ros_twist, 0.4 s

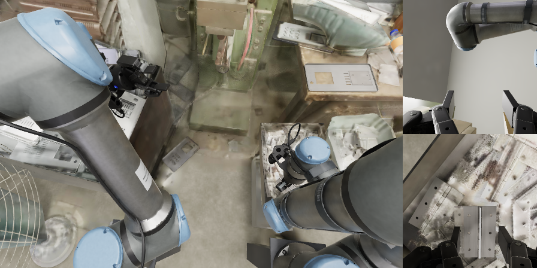R 275 -256 -88, -7 -6 -100, 70 -71 0, 45. L 415 169 317, -29 -88 38, -12 -36 -93, 57. Camera 72 -2 761, 41 10 -91, 11 -99 -6

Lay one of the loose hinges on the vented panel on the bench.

right_twist: {linear: {x: 0.000, y: 0.001, z: -0.003}, angular: {x: 0.00, y: 0.00, z: 0.00}}
right_gripper: {position: 0.045}
left_twist: {linear: {x: 0.000, y: 0.000, z: 0.000}, angular: {x: 0.00, y: 0.00, z: 0.00}}
left_gripper: {position: 0.056}
